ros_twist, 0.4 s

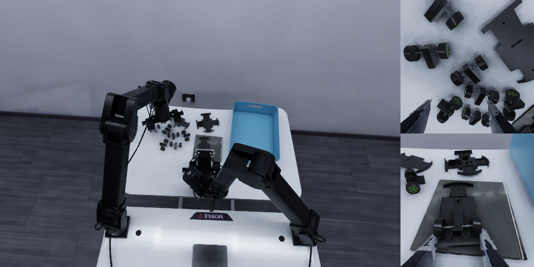R 302 26 14, 91 1 -41, 1 -100 0, 49. L 417 200 57, 0 2 -100, 37 -93 -2, 62. Camera -169 36 938, 54 1 -84, 4 -100 1

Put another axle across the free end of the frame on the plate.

right_twist: {linear: {x: 0.000, y: 0.000, z: 0.000}, angular: {x: 0.00, y: 0.00, z: 0.00}}
right_gripper: {position: 0.042}
left_twist: {linear: {x: 0.032, y: 0.066, z: -0.007}, angular: {x: 0.01, y: -0.02, z: 0.12}}
left_gripper: {position: 0.060}
